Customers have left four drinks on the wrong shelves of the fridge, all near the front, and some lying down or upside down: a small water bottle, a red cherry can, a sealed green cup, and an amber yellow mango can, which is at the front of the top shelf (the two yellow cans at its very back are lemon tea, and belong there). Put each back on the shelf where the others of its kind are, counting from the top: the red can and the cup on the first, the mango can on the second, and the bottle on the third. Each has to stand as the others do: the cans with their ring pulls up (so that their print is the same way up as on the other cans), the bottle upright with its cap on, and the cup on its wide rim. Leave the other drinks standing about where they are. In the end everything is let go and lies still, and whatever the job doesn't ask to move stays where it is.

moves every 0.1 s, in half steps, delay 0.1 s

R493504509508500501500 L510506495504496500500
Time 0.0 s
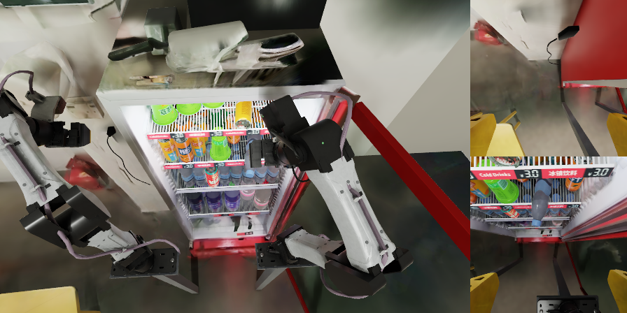C557 R527634341496586550600500508094 L384637356497589546600500505094

R487508517514500501500 L521512492510494501500
R477514530528502500494 L542516481520488502500
R475516540538506499494 L560510473528482504500
R476520546544512500493 L575512470532480503500
R480520550548516498500 L577518470534480501500
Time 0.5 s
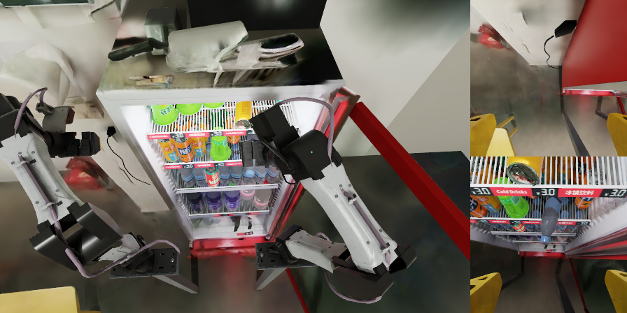C557 R520638348492577563599501512088 L389643354492584553599502511094

R479520552550518498495 L572528474530478497495
R481518553550520498500 L568532476528478496495
R486516551548522498500 L564532481528480496500
R486514549547522496500 L562534483528480496500
R490510541541522495500 L561536489526482498500
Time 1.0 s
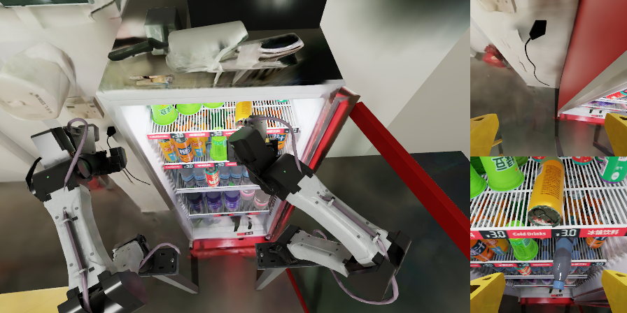C557 R510644360493551586600502507083 L406650349486570570598500519090

R493510538535520493500 L559536493524482498500
R497512532527518490500 L552536496522482498495
R502514528519514490500 L544536500520480500495
R504510522513512489500 L540536503518480500500
R506508521509508493500 L538532507520480502500
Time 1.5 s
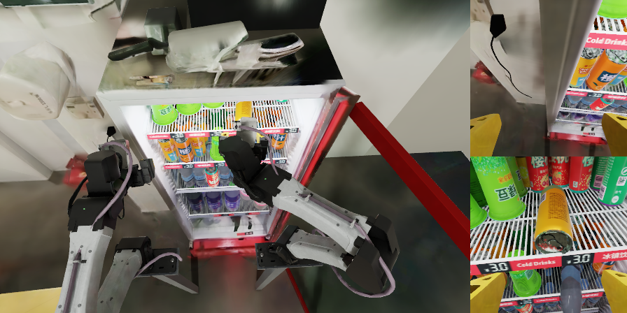C557 R505646368499532595600503500083 L424659349489558581599497516085

R508506521506508495500 L535530509520480502500
R508506519504506494500 L535530511520480502500
R510508519502506496500 L535528513520480502495
R508508519 L537530515520480504495
R506508519 L539534515518482506500
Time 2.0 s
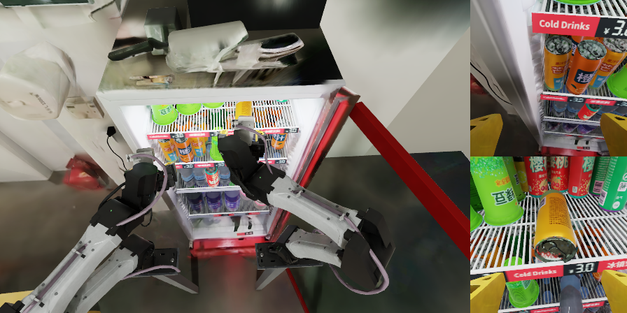C557 R505647371502528596600501498083 L438667352489549586599495515082

R504508518 L539534515518482506500
R503508516 L539532515518484506500
R503508516 L541532516518486506500
R501506512 L543530514518486506500
R501506508 L545532514516488505500
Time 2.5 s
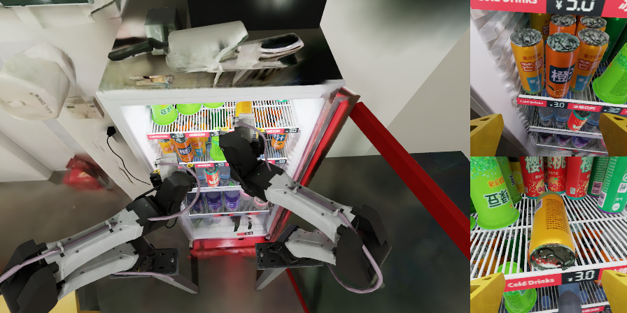C557 R506648375504528596600500496083 L452676356487540591599496516081

R500502504 L547532514518490506500
L549528514518490506500
R502502502 L549528514515492509500
L553526517517492507500
L560514523520494506500
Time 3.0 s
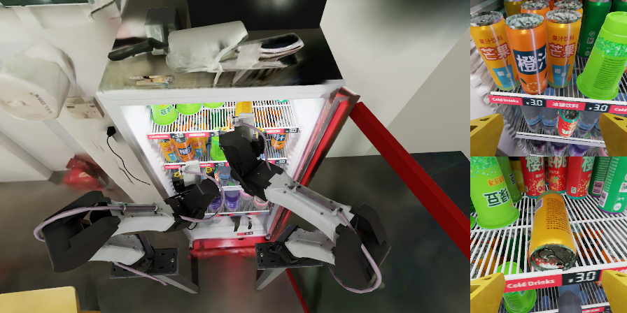C557 R506649375503528596600500497083 L465687360485533593599499516081

L568510526520494506500
L568504526519496508500
L566504526517496507500
L556502523515496509500
L550498520513496509500
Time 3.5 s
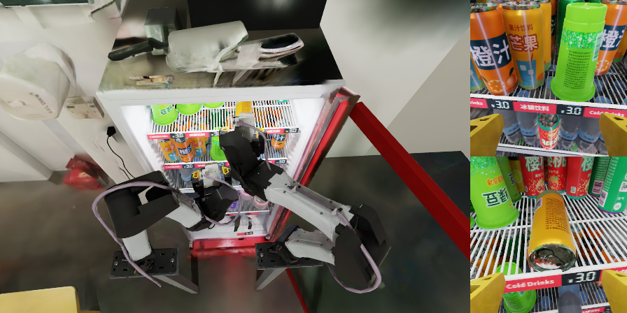C557 R506649375503528596600500496083 L479693364485523596599498516081

L542496520511496511500
L536496521509496509500
L528496522507496507500
L520496524507496507500
L512494523506496504500
